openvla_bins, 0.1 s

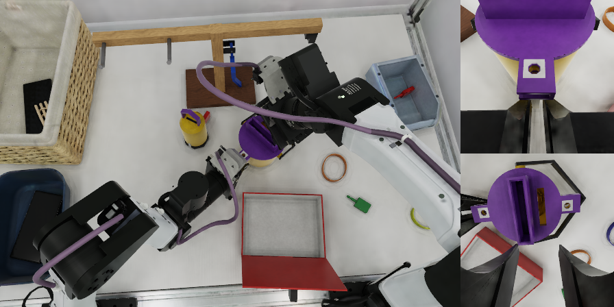R 114 -47 709, -28 -4 96, 77 -61 19, 43. L 28 24 810, 70 -57 43, 70 67 -25, 8. Camera 811, -1 -33 -94

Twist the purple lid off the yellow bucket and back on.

126 129 128 128 127 126 139 128 128 128 128 128 128 0
